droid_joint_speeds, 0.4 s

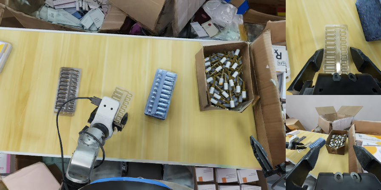R joints 19 -14 -70 -38 22 47 82, 159 -282 212, 89 37 -27, 36 -93 -11, 82. L joints 9 10 -17 -38 7 67 -12, 224 87 16, 62 -25 -75, -37 -93 0, 65. Camera 113 -3 753, 22 1 -98, 4 -100 0

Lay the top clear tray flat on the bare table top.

[0.00, 0.00, 0.00, 0.00, 0.00, 0.00, 0.00, 0.00, -0.01, 0.00, 0.01, 0.01, 0.00, 0.01, -0.01, 0.34]
